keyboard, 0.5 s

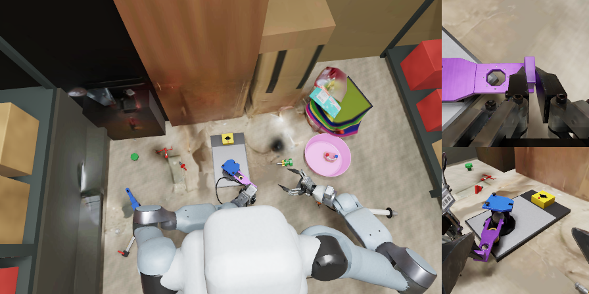R 280 1260 296, -79 36 50, 53 0 85, 90. L 160 1408 269, 47 71 52, 76 -3 -65, 9. Camera 1493, -1 94 34, 100 1 0

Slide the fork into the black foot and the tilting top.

R> x1 L> a20 w15 l1 x9
